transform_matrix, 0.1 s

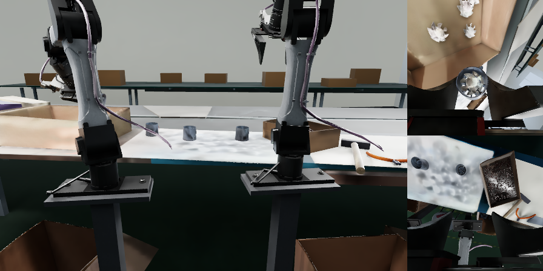R 269 -271 307, 47 1 -88, 3 -100 0, 87. L 411 357 158, 61 -18 -77, 73 -25 64, 54. Camera -565 52 286, 96 -10 -27, -11 -99 0
right matrix: 0.882 0.029 0.470 0.269 0.025 -1.000 0.015 -0.271 0.470 -0.002 -0.883 0.307; gripper: 0.087
left matrix: 0.305 0.731 0.610 0.411 0.952 -0.246 -0.180 0.357 0.019 0.636 -0.772 0.158; gripper: 0.054

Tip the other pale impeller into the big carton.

right matrix: 0.882 0.029 0.471 0.269 0.025 -1.000 0.015 -0.271 0.471 -0.001 -0.882 0.307
left matrix: 0.290 0.768 0.571 0.418 0.785 0.150 -0.601 0.337 -0.547 0.622 -0.560 0.165; gripper: 0.043
